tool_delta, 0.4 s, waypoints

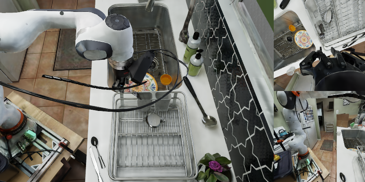R -52 762 473, 0 100 -1, -40 -1 -92, 44. Camera 965, 0 86 51, 100 0 0

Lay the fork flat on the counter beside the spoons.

R522487500500493493501
